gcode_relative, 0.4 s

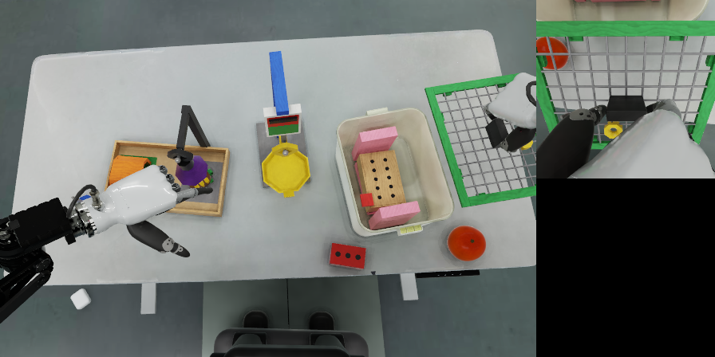R 470 -399 141, 0 -10 -100, 99 17 -1, 45, tips 34 92 227, 44 156 226, 11 109 168, -6 123 161, -22 138 155. L 303 169 159, -13 -57 -81, 93 -35 10, 91, tips -66 62 229, -74 177 214, -16 105 170, 1 120 164, 17 134 159. Camera 160 -10 869, 29 5 -96, 1 -100 -5

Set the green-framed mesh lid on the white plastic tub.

T1 G91 G1 X8.8 Y84.4 Z8.6 A3.2 B-3.1 C1.6 S27.2
T2 G91 G1 X0.0 Y0.0 Z0.0 A0.0 B0.0 C0.0 S94.0
